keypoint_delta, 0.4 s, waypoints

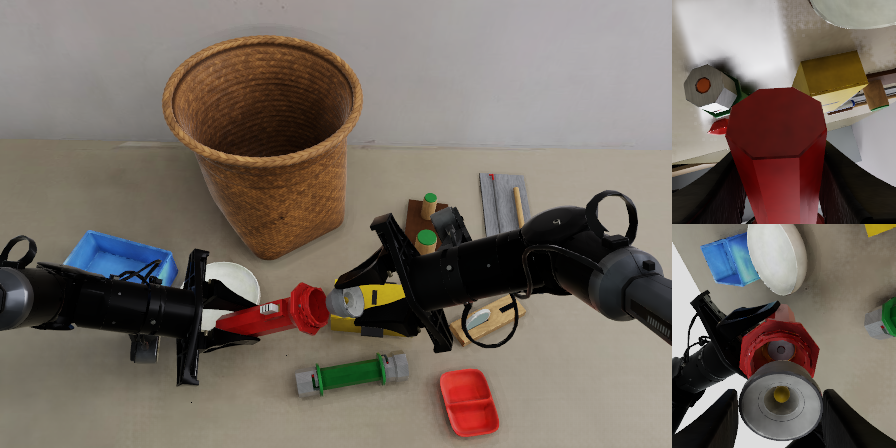R 24 538 326, -83 55 10, 45 76 -46, 43. L -111 628 344, 83 54 13, -3 -20 98, 34. Camera 723, 0 78 63, 100 0 0

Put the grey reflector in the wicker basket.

R483455527501488514496491539 L496497499489531438475523508
